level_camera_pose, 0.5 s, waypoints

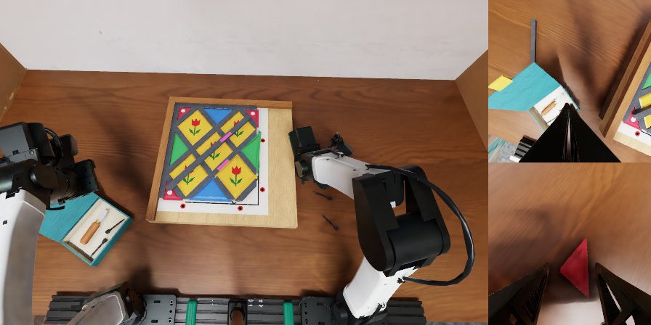R 258 730 335, 52 78 36, 56 1 -83, 64. L -355 575 224, -16 91 37, 93 2 37, 0. Camera 751, 1 90 43, 100 -2 0
R565682334552578536556501417064 L411644306484591537593502537000

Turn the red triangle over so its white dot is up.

R565684333554577535556499417065 L412644306485591539593500536000
